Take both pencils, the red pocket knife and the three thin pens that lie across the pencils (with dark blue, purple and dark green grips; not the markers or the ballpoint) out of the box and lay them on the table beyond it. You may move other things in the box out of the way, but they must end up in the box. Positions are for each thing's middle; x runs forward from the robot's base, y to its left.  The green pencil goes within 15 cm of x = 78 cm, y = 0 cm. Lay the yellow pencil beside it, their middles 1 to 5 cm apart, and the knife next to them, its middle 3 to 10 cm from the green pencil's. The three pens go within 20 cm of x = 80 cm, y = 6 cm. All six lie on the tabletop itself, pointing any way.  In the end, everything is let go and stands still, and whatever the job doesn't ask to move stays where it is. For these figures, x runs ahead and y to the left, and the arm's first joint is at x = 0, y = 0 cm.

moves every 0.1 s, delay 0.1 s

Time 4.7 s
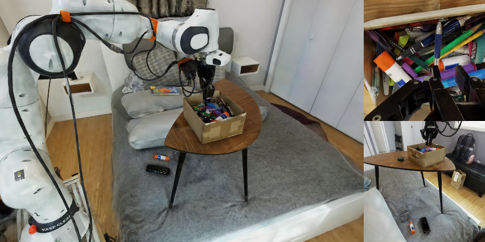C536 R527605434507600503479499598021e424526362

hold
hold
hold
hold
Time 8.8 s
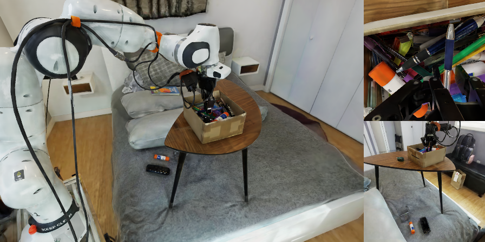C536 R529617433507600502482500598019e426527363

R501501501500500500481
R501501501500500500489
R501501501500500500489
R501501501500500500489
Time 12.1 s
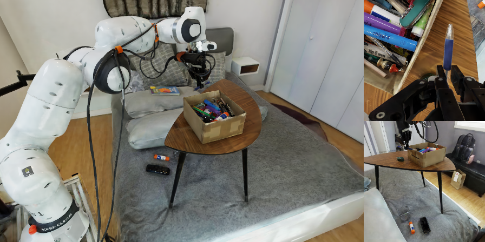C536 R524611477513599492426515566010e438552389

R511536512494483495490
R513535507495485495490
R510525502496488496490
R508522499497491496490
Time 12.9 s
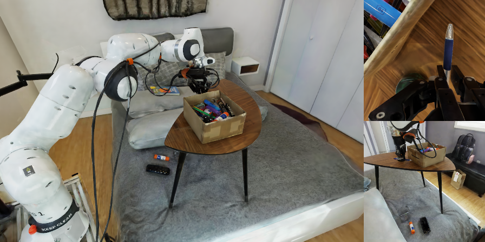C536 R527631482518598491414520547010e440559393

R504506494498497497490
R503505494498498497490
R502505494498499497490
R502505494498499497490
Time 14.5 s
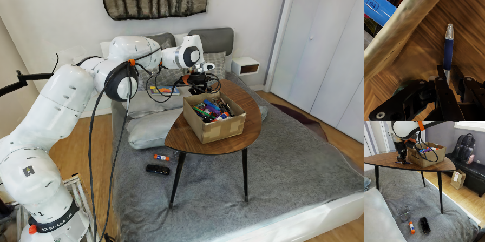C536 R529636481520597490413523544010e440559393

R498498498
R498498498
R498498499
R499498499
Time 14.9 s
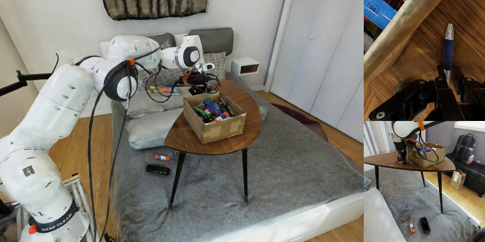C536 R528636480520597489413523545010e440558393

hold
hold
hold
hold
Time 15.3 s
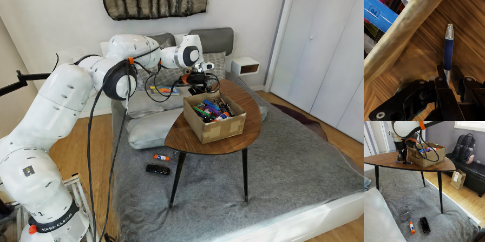C536 R528636480520597489414523545010e440558393

hold
R501500501500500500514
R500500501500500500513
R500500501500500500513
R500500501500500500506
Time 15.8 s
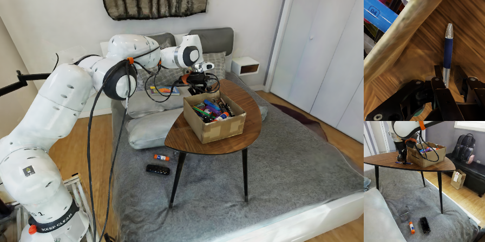C536 R528636480520597489414523545023e440558393

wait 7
R501491501
R501482501
R498461499500501500500
R494444496500502500500
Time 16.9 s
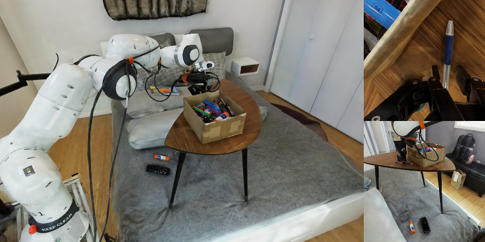C536 R529632481521597490414524545023e439557392

R492430488500503501500
R491423481500504501500
R493429467500505502500
R495438456501506503500
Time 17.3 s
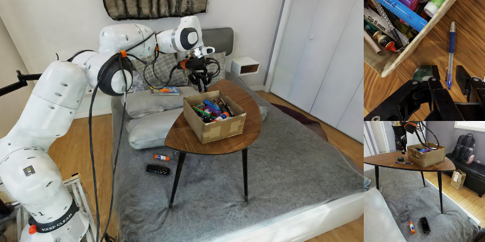C536 R528610477524597490416526549023e437551389

R500457441503507505500
R503473428504507506500
R504491419504507507500
R504502417505506506500
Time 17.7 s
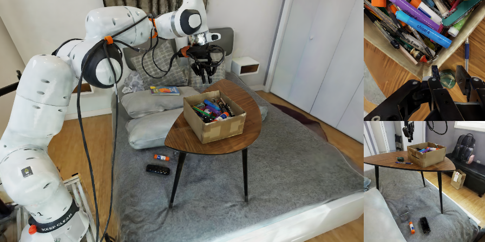C536 R533597460521597490421523557023e434541380

R503513418506504506500
R501520420507503506500
R501526424507503505500
R501529427506502504500
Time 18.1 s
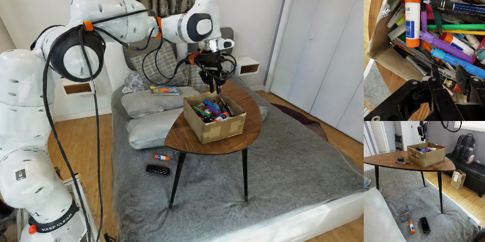C536 R538600435517598493425517564023e431531368

R499531443505501503500
R496532457505500503500
R493522478504498502500
R492512492503497501500
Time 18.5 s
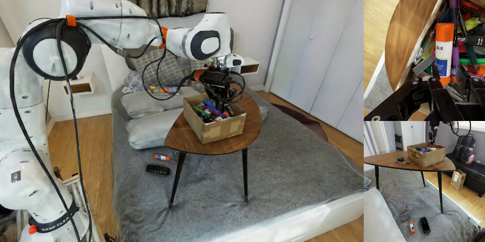C536 R541610418514599495428514568023e428527361

R492503501503497501500
R493498503503497501500
R494497504503497501500
R494498504503497501500
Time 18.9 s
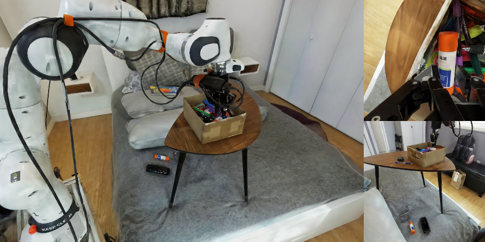C536 R540611418514599496428513568023e427526360

R495499503502497501500
R497500502
hold
hold
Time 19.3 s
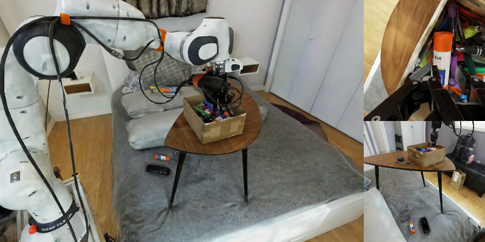C536 R538610419513599498426512566023e426526359

hold
hold
hold
hold
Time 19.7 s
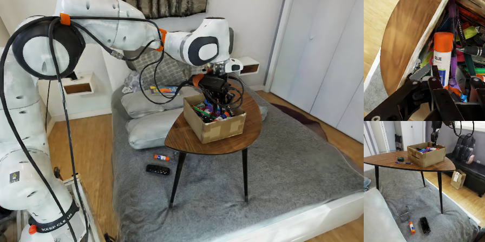C536 R538611419513599498426511566023e426526359

hold
R502507500500500500509
R503512499500500500509
R504516499500500500507
R504516499
R504515500
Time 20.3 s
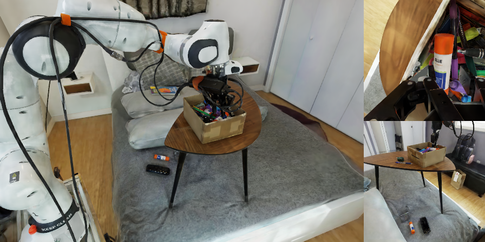C536 R539613418513599498426511566032e427526359

R505514501
R505513501
R505513501
R505513501
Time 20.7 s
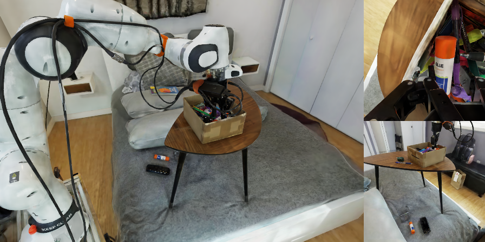C536 R539616418513599498426511566032e427526360

R505511501
R504508501
R504505501
R504504501
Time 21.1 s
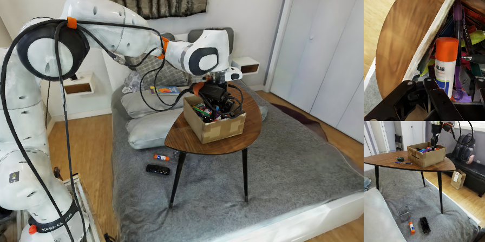C536 R539618418513599498426511566032e428527360

R504503501
R504503501
R504503501
R503502501
R503501501
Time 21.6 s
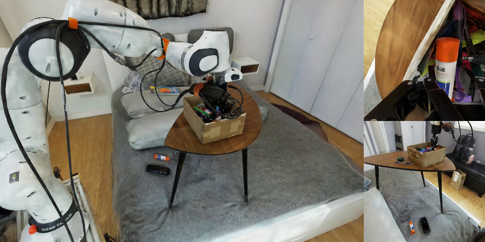C536 R539619418513599498426511566032e428527360

R503499501
R503499501
R502500501
hold
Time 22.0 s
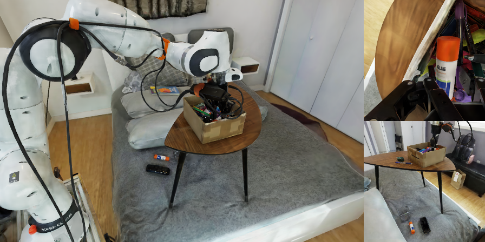C536 R540619418514599498426511566032e428527360

hold
hold
hold
hold
R499500500500500500467
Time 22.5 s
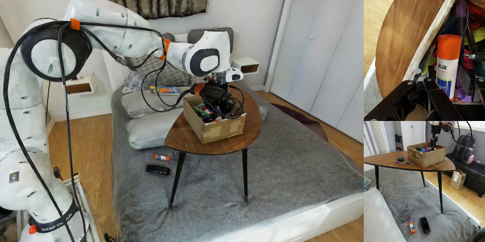C536 R540619418514599498426511566032e429527360

R499500500500500500467
R499500499500500500470
R499500500499500500473
R499500500499500500473
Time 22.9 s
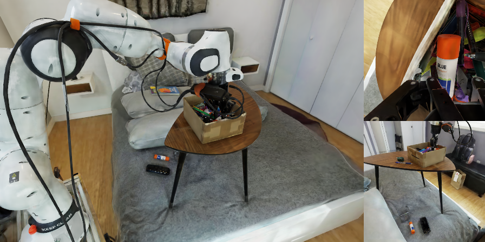C536 R540619418514599498426512566027e429527360

R499500500499500500473
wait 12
R501495498500504500490
R501489498500506500490
R502478498501505500490
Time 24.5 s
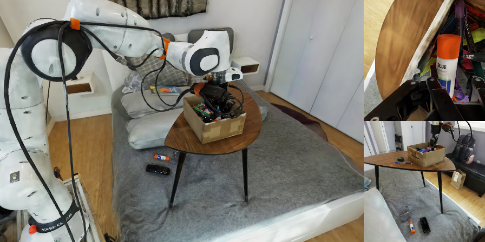C536 R540619418513599497427512567027e429527361

R503468500501504499490
R505467503502500499490
R506470507502497498490
R506478508504489498490
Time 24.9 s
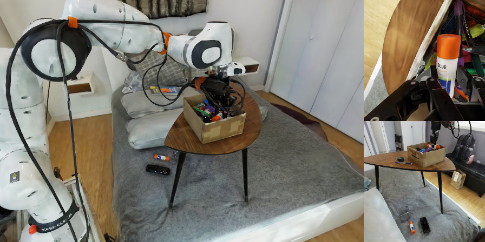C536 R541612418513599497428512569027e429527361

R506486509506482498490
R507491512507477499490
R510493514509475498490
R514494516510473497490
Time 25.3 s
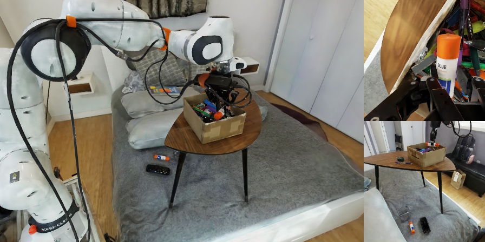C536 R542609421513599501416511554027e429527360

R516495518511473497490
R518496519511472497490
R519496520511472497490
R519496520511472496490
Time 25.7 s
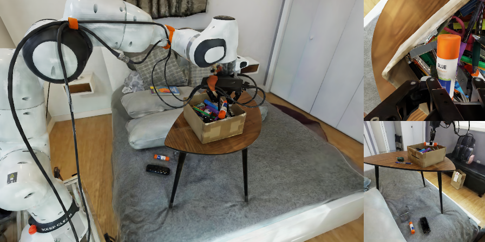C536 R545609424512599512405508530027e431528360

R519495520511473496490
R518496518511473496490
R517496516511472496490
R516502515510477497490
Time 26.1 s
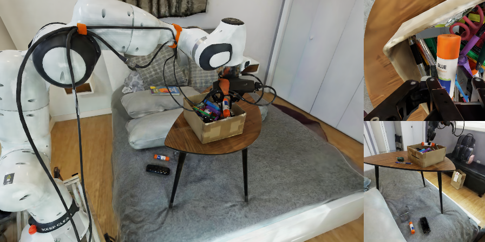C536 R547610429509597521400508503027e435530360

R515507513509483497490
R512508512507488498490
R510507510506492498490
R509504509506494498490
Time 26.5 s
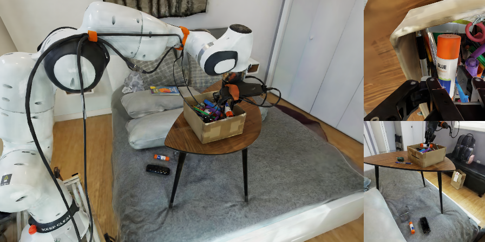C536 R549614430505597525401508489027e438533360

R508502507506496497490
R508502506506497497490
R508502505506497497490
R506504504506497498490
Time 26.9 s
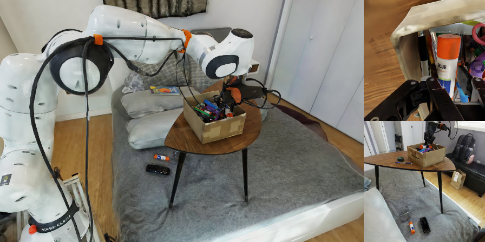C536 R550616431505596526401509486027e440534360

R505503504506498498490
R504502504505499498490
R503501504505499498490
R503501504505499498490
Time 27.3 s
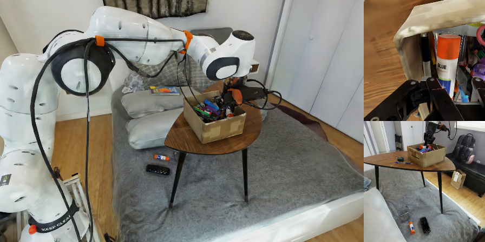C536 R550617431505596527402509485027e440534360

R503501504505499499490
R503501504505499499490
R502501502504500499490
hold
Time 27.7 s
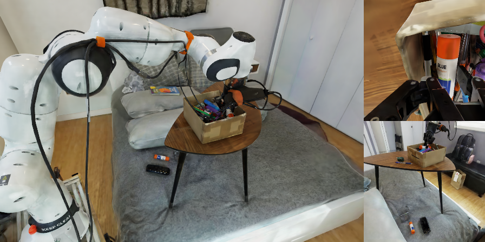C536 R551617432505595531402510484027e441534360

hold
hold
R498499499
R498499499
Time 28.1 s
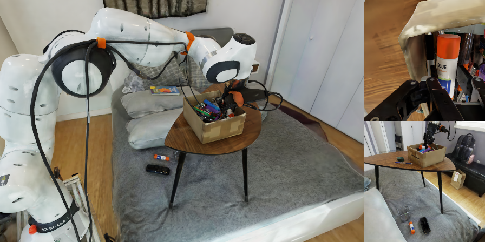C536 R552617432506595532402511485027e441534359

R497499499
R497499499
R497499499
R497499499
R497499499
R498499499
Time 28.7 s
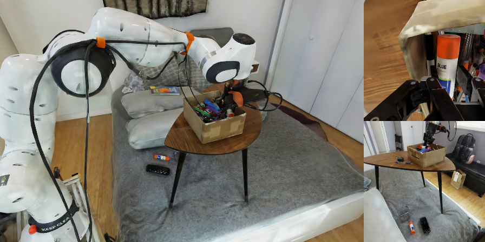C536 R551617432506595532402511485027e441534359

hold
hold
hold
hold
R500499500499500500514
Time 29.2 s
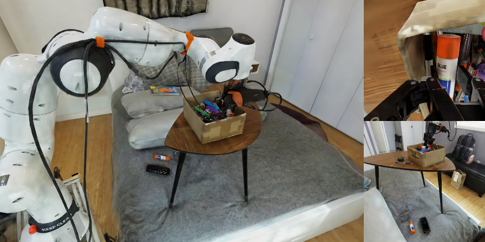C536 R551617432506595532402511485027e440534359

R500499500499500500509
R500499500499500500509
hold
hold
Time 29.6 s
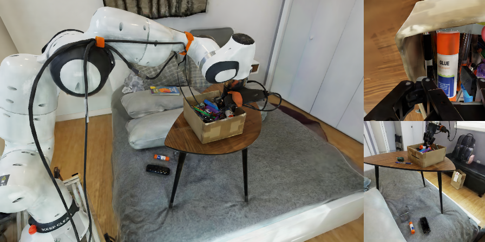C536 R551618432506595532402511485036e440534359

R501498499
R501498499
R502499499
R502499499
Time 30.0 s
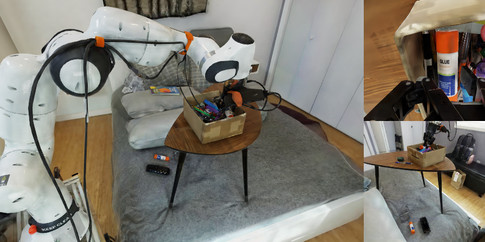C536 R550617432505595532402511484036e440534359

R502500499
R502500499
R501491499
R500481499
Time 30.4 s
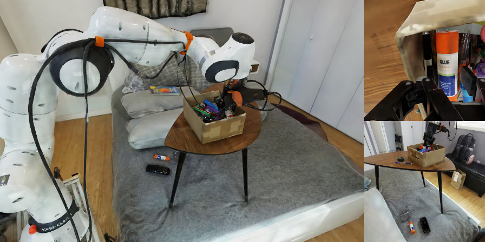C536 R551617432506595531402511484036e440533359

R493474494498507502500
R486471489496513503500
R483479488494519504500
R483487489492523505500
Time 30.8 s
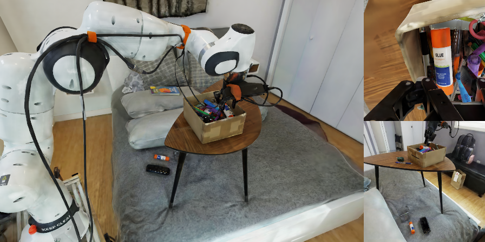C536 R549609430506596527401508493036e437532359

R482498489492524506500
R482504489492525506500
R481507487492525506500
R480508486491526506500
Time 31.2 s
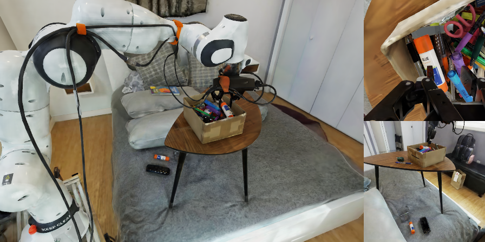C536 R544608427506598517402503518036e434530359

R480507486492524505500
R481506487493522504500
R483505489494518504500
R487504492496512503500
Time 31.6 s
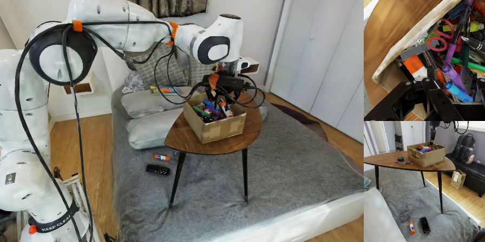C536 R540609423503600508408500540036e432529360

R489504494497510502500
R490504494497510502500
R489505494496511502500
R488505494496511502500
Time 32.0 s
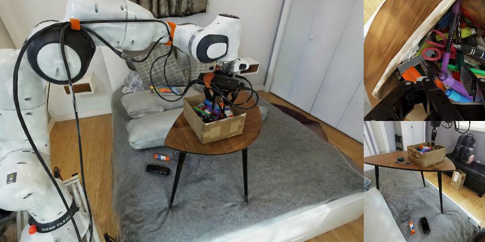C536 R538610421501600504413499549036e431528360

R488504495497510502500
R491504497498507501500
R493503498499504501500
R495503499
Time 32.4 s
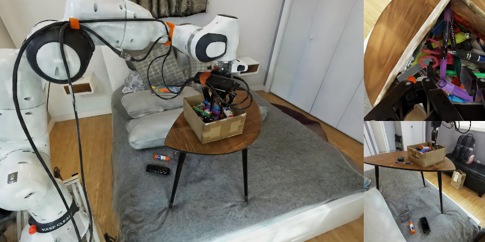C536 R536610420500600501417499556036e431528360

R496503500
R496503500
R496503501
R497502501
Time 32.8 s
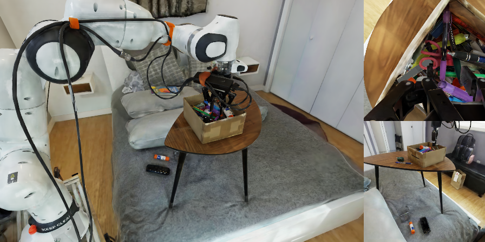C536 R535610419499600501418499557036e431528360

R498501501
hold
hold
hold
